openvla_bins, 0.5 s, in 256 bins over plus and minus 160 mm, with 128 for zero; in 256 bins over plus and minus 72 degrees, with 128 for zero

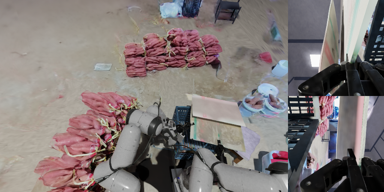R 613 378 1093, 16 -81 56, -2 -57 -82, 8. L 434 253 1182, 95 -25 17, 2 61 79, 8. Camera 1508, -1 -62 -79

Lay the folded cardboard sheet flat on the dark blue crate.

128 128 128 128 128 128 1 128 128 128 128 128 128 1
